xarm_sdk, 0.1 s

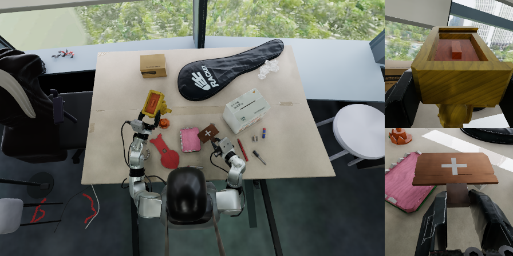R 268 -132 82, 77 50 -40, 55 -83 1, 22. L 392 141 200, 88 -39 26, -44 -88 18, 62. Camera 3 -15 1039, 33 -2 -94, -6 -100 0
right.set_servo_cartesian([267.5, -131.6, 82.3, 178.2, -66.4, 35.2])
right.set_gripper_position(226)
left.set_servo_cartesian([391.8, 141.1, 200.2, 35.0, -71.8, 119.9])
left.set_gripper_position(645)

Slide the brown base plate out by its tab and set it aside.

right.set_servo_cartesian([242.1, -151.3, 68.5, 178.2, -67.0, 29.4])
right.set_gripper_position(0)
left.set_servo_cartesian([392.0, 141.2, 199.9, 35.2, -71.8, 119.6])
left.set_gripper_position(220)
